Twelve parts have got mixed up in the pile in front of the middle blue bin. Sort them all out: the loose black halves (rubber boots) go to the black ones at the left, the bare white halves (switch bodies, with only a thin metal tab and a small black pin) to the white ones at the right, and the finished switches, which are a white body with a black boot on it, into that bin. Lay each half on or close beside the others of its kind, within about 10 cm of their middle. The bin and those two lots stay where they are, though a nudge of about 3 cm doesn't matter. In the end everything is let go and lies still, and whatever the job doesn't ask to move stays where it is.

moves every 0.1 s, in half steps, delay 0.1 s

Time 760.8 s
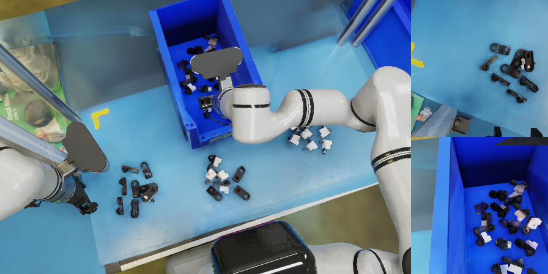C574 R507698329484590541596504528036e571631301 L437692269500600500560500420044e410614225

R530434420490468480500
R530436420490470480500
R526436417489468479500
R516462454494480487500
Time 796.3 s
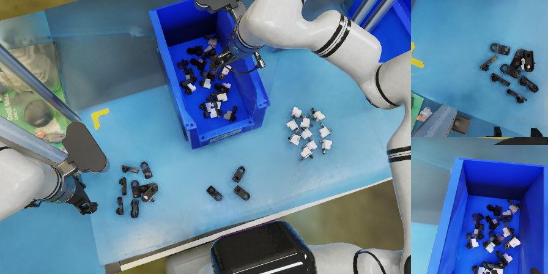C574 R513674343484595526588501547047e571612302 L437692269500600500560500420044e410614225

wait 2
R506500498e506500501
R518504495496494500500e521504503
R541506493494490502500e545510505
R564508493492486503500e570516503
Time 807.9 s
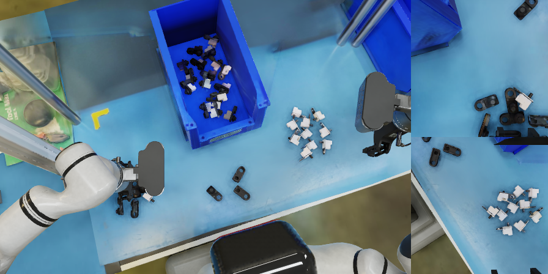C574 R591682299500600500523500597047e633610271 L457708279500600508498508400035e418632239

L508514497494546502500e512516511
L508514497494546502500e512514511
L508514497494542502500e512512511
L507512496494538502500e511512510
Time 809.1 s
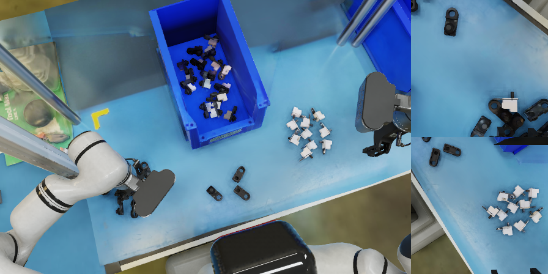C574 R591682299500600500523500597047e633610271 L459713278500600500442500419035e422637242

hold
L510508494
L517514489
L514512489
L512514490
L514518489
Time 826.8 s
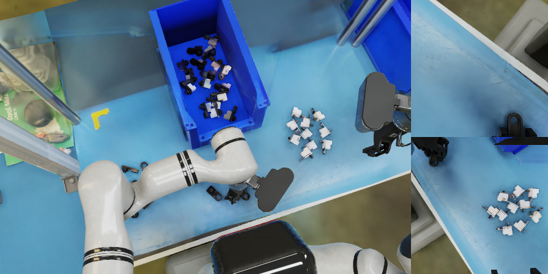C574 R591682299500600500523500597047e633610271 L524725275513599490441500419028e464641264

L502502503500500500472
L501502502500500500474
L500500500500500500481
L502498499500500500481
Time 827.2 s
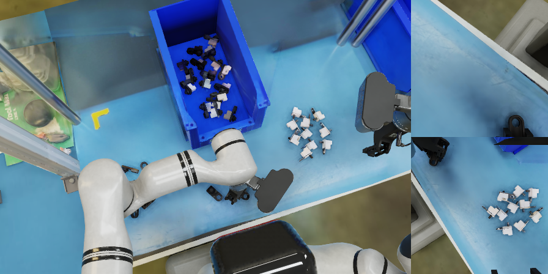C574 R591682299500600500523500597047e633610271 L524726275513599491441500419019e464639265

L498478501500500500481
L496460505
L467442500
L438434492
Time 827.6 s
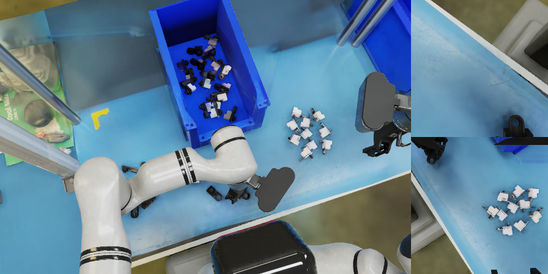C574 R591682299500600500523500597047e633610271 L524720275514599490440501420019e462637265

L420436489e422456492
L415440489e420456486
L414440488
L414442488
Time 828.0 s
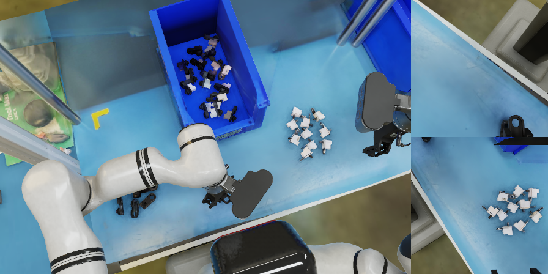C574 R591682299500600500523500597047e633610271 L509707272514599490440500420019e448629264

L446466494
L478490499
hold
hold
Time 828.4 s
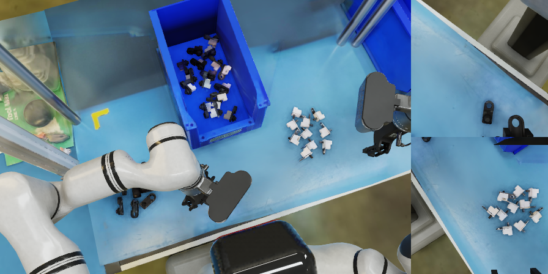C574 R591682299500600500523500597047e633610271 L500702270513599491441500419020e439626260

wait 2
L468524520505498504490e481504488
L387576550513496513490e442514461
L309616554518498524490e412520432
L326596527512498523490e427516437
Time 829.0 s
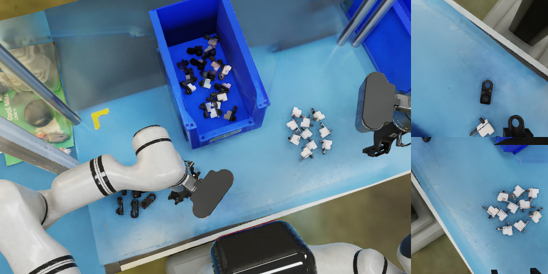C574 R591682299500600500523500597047e633610271 L486712276507600496440501420020e434627256

L416540506505498511490e465506467
L485506502
hold
hold
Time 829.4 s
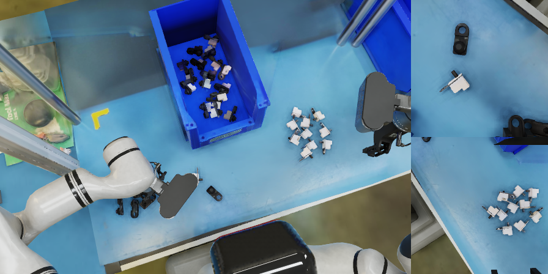C574 R591682299500600500523500597047e633610271 L470721278500600500441500419020e426629249

hold
L499510503
L501518502
L499516498499500498514
L502508499499500498511
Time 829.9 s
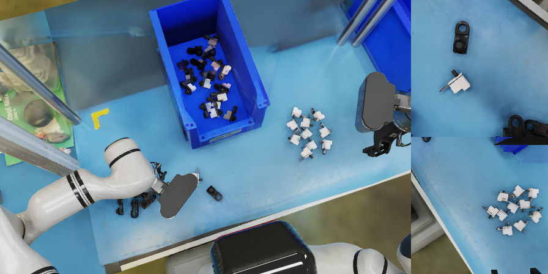C574 R591682299500600500523500597047e633610271 L470723278500600500441500419020e426630249

L498500501500500500509
hold
L500474500
L500448500
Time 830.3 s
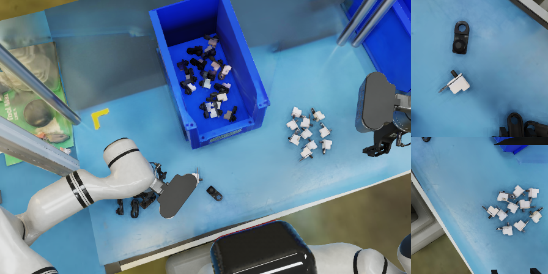C574 R591682299500600500523500597047e633610271 L470722278500600500441500419029e425629249

L466434495501484502515
L433430488499466503515
L412434484499458503510
L411436483500460500500
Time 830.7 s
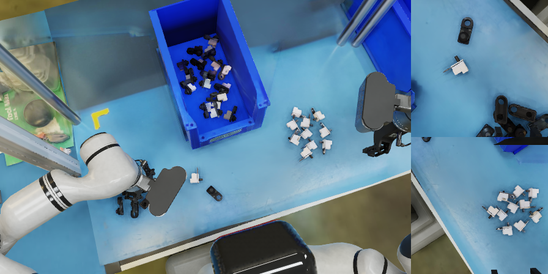C574 R591682299500600500523500597047e633610271 L463709277501600500453500412043e421621244

L407440480498460501500
L406440481499458503500
L407440480499458503500
L407442480499458503500
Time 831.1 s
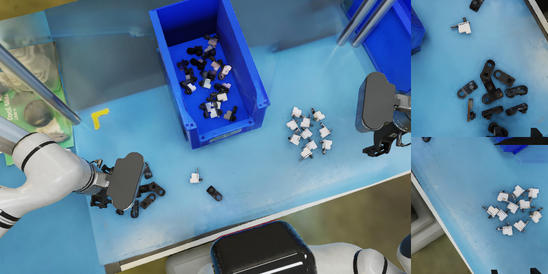C574 R591682299500600500523500597047e633610271 L446697273501600500480500402044e413612232

L442466487500474500500
L480488494500492500500
hold
hold
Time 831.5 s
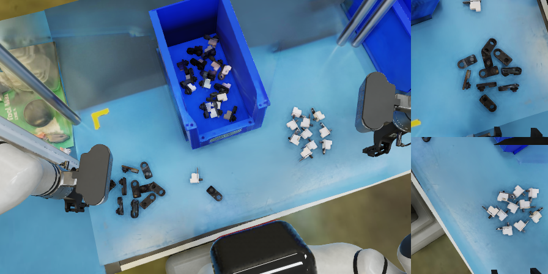C574 R591682299500600500523500597047e633610271 L436691271500600500495500400044e411607225

hold
R483500496500496500500e493504511
R446500482499486503500e481514533
R410500467499474506500e462526557
R399500455500466507500e449530570
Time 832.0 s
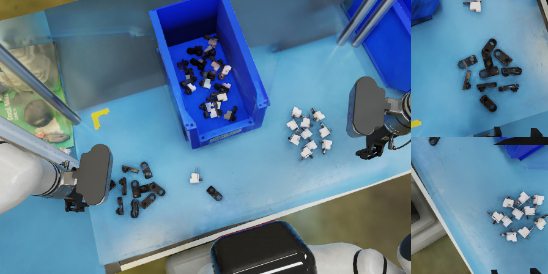C574 R585682297499600500518500598047e631612275 L436691271500600500495500400044e411607225

R412500458500466504500e444524566
R446500470501476502500e458514546
R476498489503488501500e479506520
R495500496
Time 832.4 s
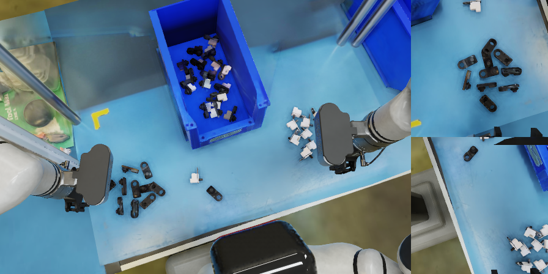C574 R571682290497600500500500600047e622616285 L436691271500600500495500400044e411607225

hold
hold
hold
R487502501497500502500e493504507
R450508508494502509500e474516523
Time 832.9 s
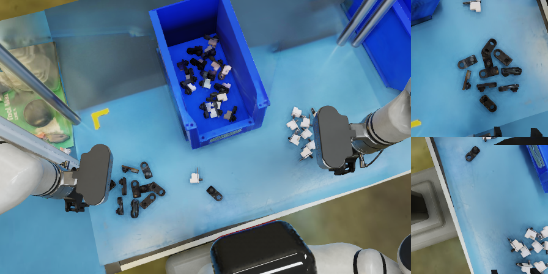C574 R570682290497600500499500600047e621617287 L436691271500600500495500400044e411607225

R403516514492504517500e449530539
R362526514487504520500e423540553
R337536508486504518500e392542558
R325548497486502511500e367540555
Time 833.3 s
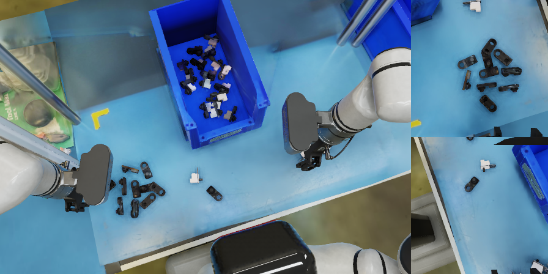C574 R550686292486599493503508600047e609622294 L436691271500600500495500400044e411607225

R327562481490496504500e348534544
R340576471498494497500e338528524
R362584464505490490500e340520504
R389586466514488484500e351514488
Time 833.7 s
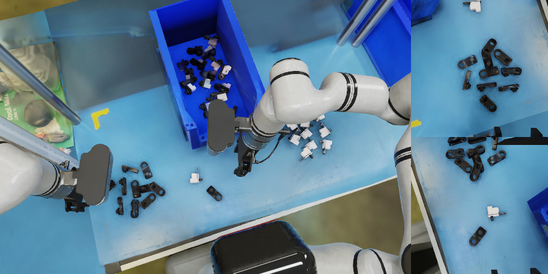C574 R518700290487598488503512599047e581628301 L436691271500600500495500400044e411607225

R415576471518486487500e374510476
R441558478517486489500e407506473
R466536488511492495500e445504480
R485514495506496498500e479502492
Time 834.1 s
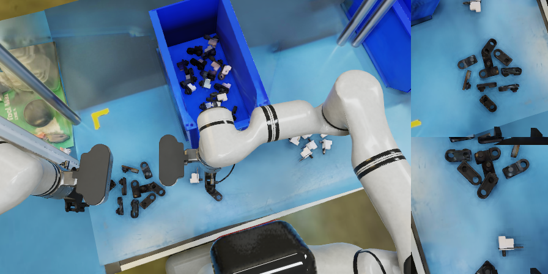C574 R503714285496600498497502600047e558630298 L436691271500600500495500400044e411607225

hold
hold
hold
hold
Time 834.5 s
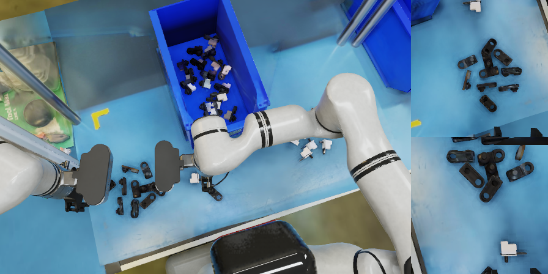C574 R502715285496600500496500600047e555630297 L436691271500600500495500400044e411607225

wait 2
R490506499499500498491
R479510501499500498491
R479508497499498498494
R478510495
R476514496501500497500
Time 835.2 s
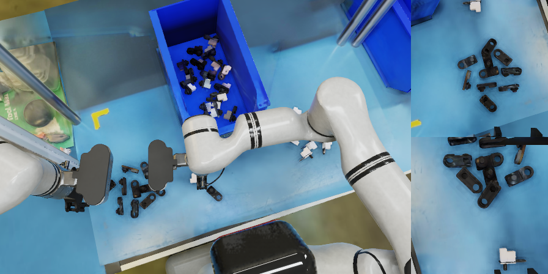C574 R498717286498600500496500600038e551631295 L436691271500600500495500400044e411607225

R479512497
R481516496
R483522499499498498500
R487518499
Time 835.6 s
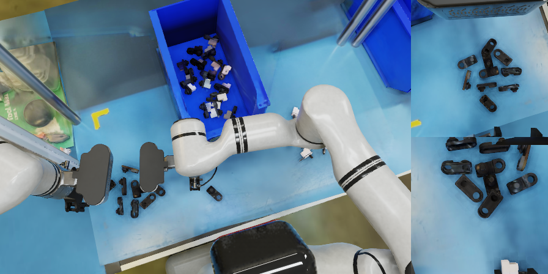C574 R495720286500600500496500600038e547632293 L436691271500600500495500400044e411607225

R492518495
R496526498
R499524498
R499514498500500500491
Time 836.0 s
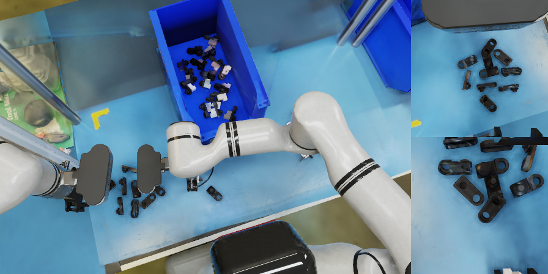C574 R494724285500600500495500600038e545634291 L436691271500600500495500400044e411607225

R499508498500500500491
R499506498500500500465
R499504498498500501470
R498502501498500501480e499488503
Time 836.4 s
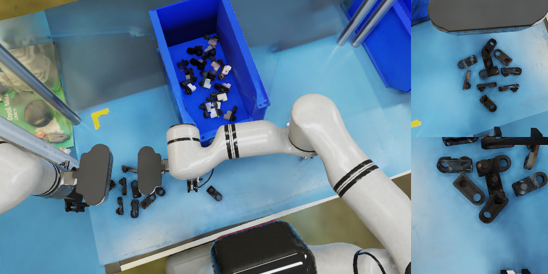C574 R494726285501600500495500600022e545635290 L436691271500600500495500400044e411607225

R497500499500500500480e499486503
R497480499501500502480
R498462501
R532442510
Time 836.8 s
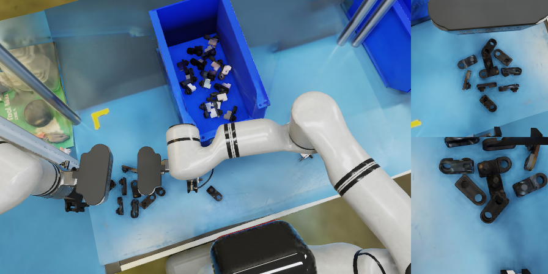C574 R493724285500600500495500600022e546632292 L436691271500600500495500400044e411607225

R564430516
R584430525
R586434528
R591436528
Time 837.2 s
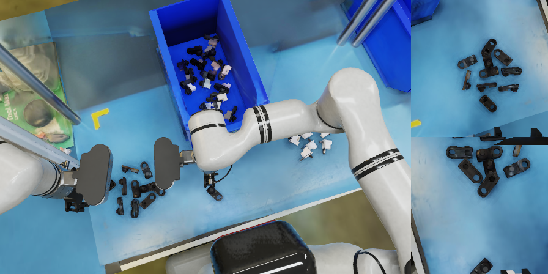C574 R506710287500600500494500600022e557625298 L436691271500600500495500400044e411607225

R590436526
R591438525
R591440525
R593440524
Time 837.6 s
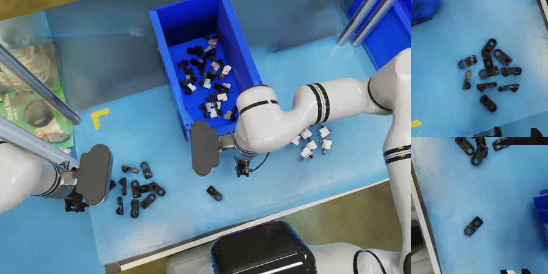C574 R524697291500600500494500600022e574618302 L436691271500600500495500400044e411607225

R592438522
R557464516
R520490509
hold
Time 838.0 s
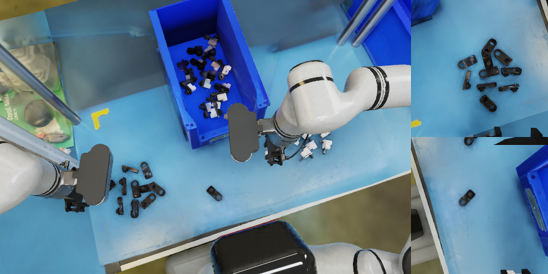C574 R537688294500600500495500600022e589612301 L436691271500600500495500400044e411607225

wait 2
R503506505498502501490e509504499
R517520523497510502490e528514496
R539540547498524504490e557526490
R565558566498532504490e580534480
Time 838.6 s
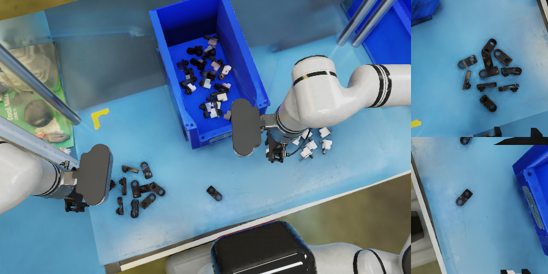C574 R539691297498600499500501600022e593614301 L436691271500600500495500400044e411607225

R590570571498534501490e590536470
R611574567499536498490e590534462
R620572552502532496490e582528458
R611558537503526493490e565520461
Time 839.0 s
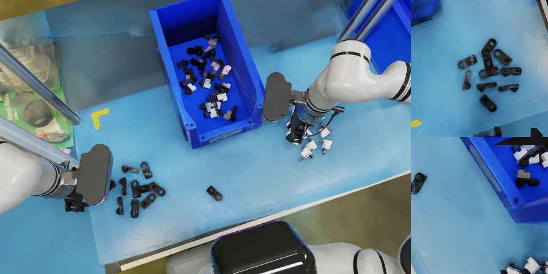C574 R560707312498600500525501597022e609620295 L436691271500600500495500400044e411607225

R574536517501516494490e538512474
R530514507499508498490e514504489
R506504501
hold
